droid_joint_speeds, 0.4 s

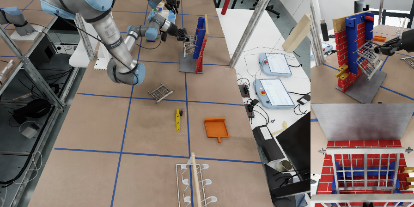R joints 21 -41 88 -81 46 -106, 586 3 219, 86 -5 -50, 6 100 1, 6. L joints -49 -96 -100 -177 -113 -24, 498 282 276, 41 -76 -50, -88 -47 0, 21. Camera 403 -1124 972, -2 58 -82, 100 6 1

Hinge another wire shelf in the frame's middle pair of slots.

[-0.07, -0.01, -0.28, 0.43, -0.40, -0.09, 0.98, 0.00, 0.00, 0.00, 0.00, 0.00, 0.00, 0.77]
